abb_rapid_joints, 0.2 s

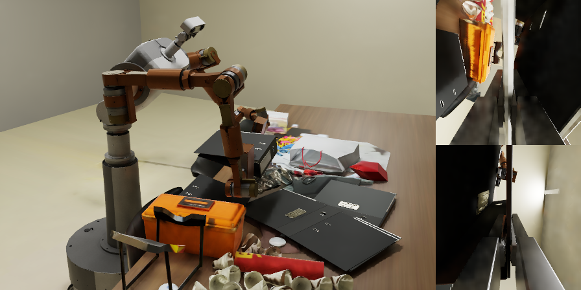R joints 51 68 -85 -87 87 -84 -83, 676 -188 282, 3 100 0, -1 0 100, 2. L joints 21 59 -51 -103 -112 34 -31, 608 62 241, -1 -100 -1, 22 -1 98, 2. Base. Camera 1024 -1719 902, -28 90 -34, 95 30 0
T_ROB_R: MoveAbsJ [51.1,68.2,-85.3,-86.6,86.9,-83.9,-83.0], vmax, fine, tool0;
T_ROB_R: g_MoveTo 1.9;
T_ROB_L: MoveAbsJ [21.0,58.8,-51.2,-103.1,-111.9,34.0,-31.5], vmax, fine, tool0;
T_ROB_L: g_MoveTo 2.0;
Set_base [0.0,0.0,0.0];

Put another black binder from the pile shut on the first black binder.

T_ROB_R: MoveAbsJ [51.0,68.2,-85.3,-86.1,86.9,-84.0,-82.7], vmax, fine, tool0;
T_ROB_R: g_MoveTo 0.0;
T_ROB_L: MoveAbsJ [21.1,59.0,-51.1,-103.2,-112.0,34.4,-31.0], vmax, fine, tool0;
T_ROB_L: g_MoveTo 0.0;
